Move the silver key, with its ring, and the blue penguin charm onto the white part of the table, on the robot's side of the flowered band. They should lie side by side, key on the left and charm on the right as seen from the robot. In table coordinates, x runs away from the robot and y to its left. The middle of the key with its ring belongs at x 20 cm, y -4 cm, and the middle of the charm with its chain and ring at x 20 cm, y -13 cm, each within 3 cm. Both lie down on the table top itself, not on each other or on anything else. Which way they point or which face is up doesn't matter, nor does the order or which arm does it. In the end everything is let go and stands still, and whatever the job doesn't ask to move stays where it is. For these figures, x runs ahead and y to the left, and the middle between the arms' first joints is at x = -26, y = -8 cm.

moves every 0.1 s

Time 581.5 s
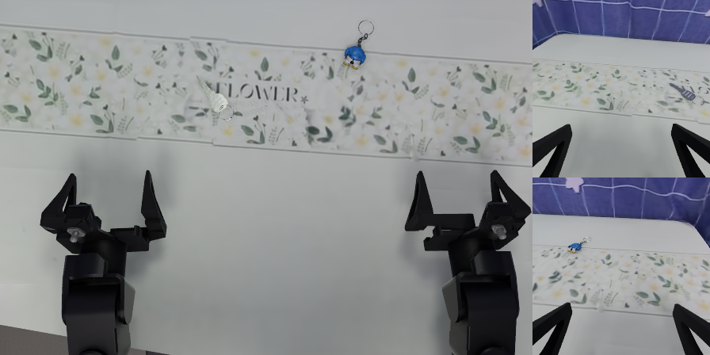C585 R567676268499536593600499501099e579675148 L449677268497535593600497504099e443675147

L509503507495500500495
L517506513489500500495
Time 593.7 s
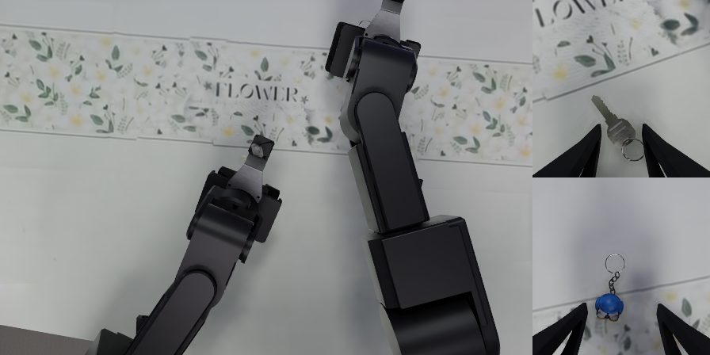C585 R539687314513590542596499472068e557648222 L497693266519590540592498460041e438667188

R490505499499504501500 L499493500
R488513500 L497482501
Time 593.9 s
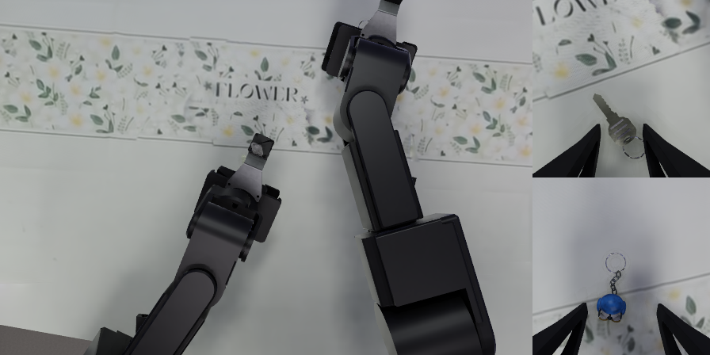C585 R538688315514590542595499470068e555647222 L496692266518590539592498461041e438667189

R493521500 L495472501e489492511
R496519496497500501495 L484467505503500499500e479488511
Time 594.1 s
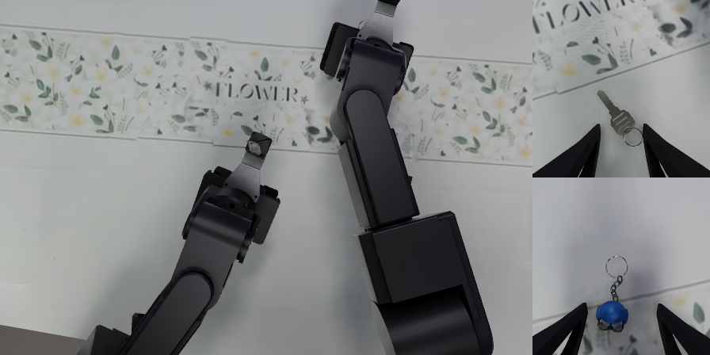C585 R538692315515589542595498470066e554646223 L495687266519590538592498461041e436665190

R494511495497500502495e504497503 L474469506503501500500
R493501499500500502494e505496504 L474478502
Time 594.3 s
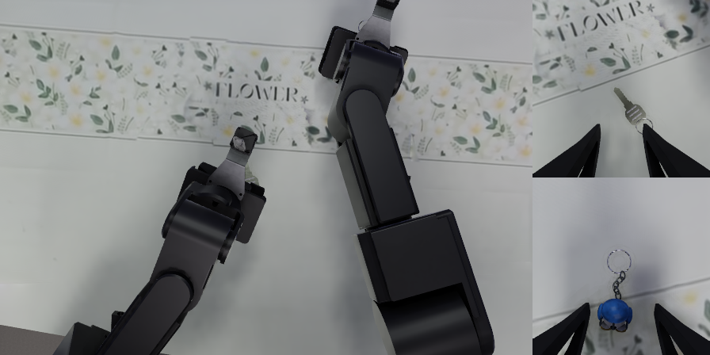C585 R537693315513590541595501469063e555646223 L491683266519590539592498460041e432663192

R497501499500499499494 L473485503
R501502498499500500494 L474490503e471486501
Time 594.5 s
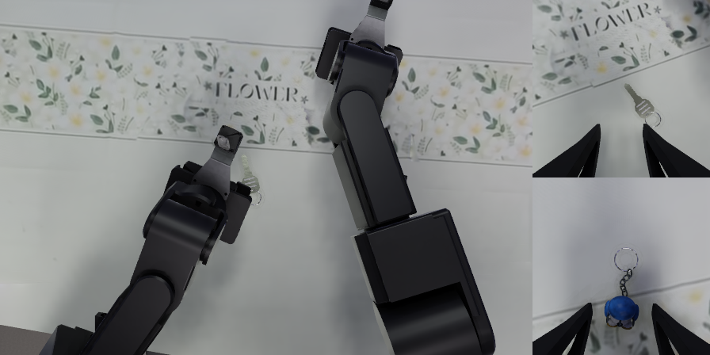C585 R535693315513590541596500470058e555646223 L487680266519590539592498460041e428662191

R501502498499500500494 L471494504e468484502
R501502499500500500494 L474495504502500503500
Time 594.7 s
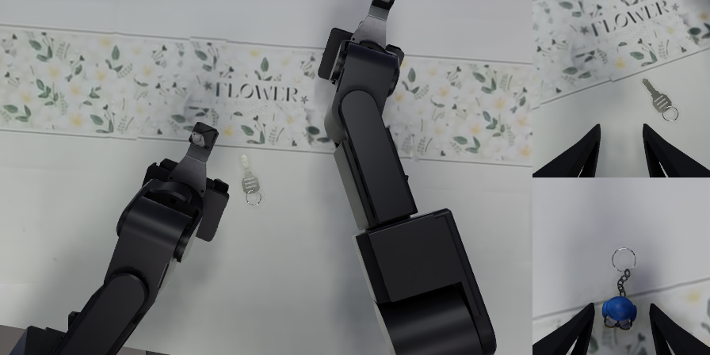C585 R536693314513590541595500470052e555646223 L479679267518590540592499461041e420658191

R500502499500500500494 L489496501
R500501499500500500494 L494497500
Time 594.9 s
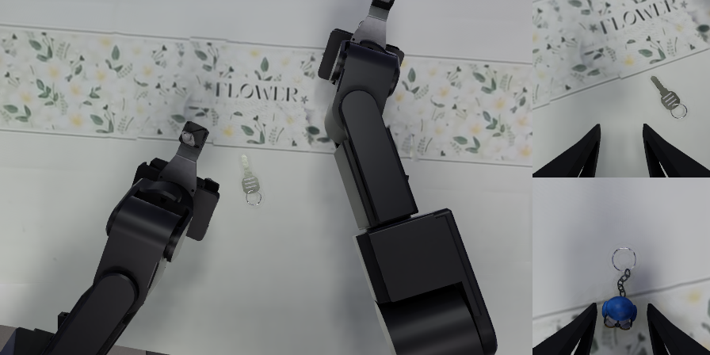C585 R536693314513590541595500470047e555645224 L477679267518590539592499461041e418657191

R499501499500500500494e506497503 L492497500e483488503
R499501499500500500494e506496503 L489497501e480485505
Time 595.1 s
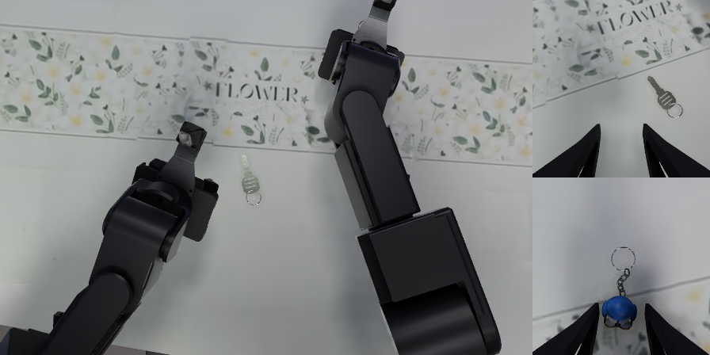C585 R536693314513590541595501469043e556645224 L476679267519590539592498461041e416655192

R500500500500499498494 L486497502502500502500
R498501499500499500494 L493497501
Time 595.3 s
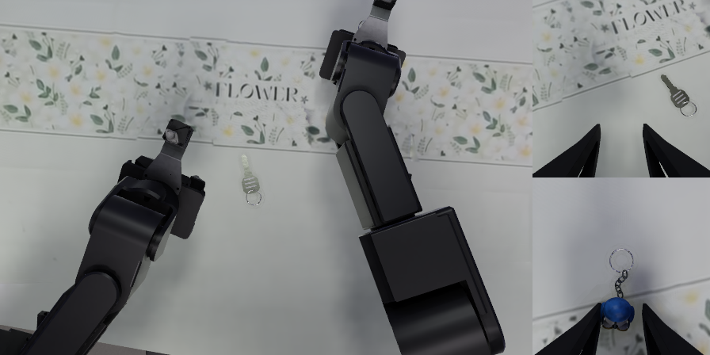C585 R537693315513590541595500470038e557645224 L473678268518590541592499461041e413653192

R498501499500500500494 L496499498
R499501499500501500494 L495499499e487488504
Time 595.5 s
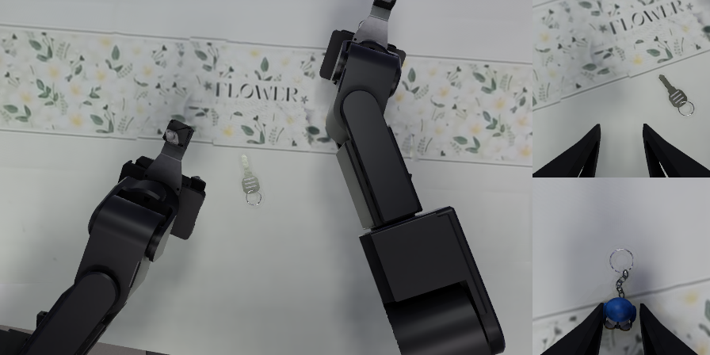C585 R537693315514590541595499470033e557645224 L473678267519589540592497461041e412652192

R498501499499500500494 L494499499e485485506
R499501500499500500494 L492498501501501503500
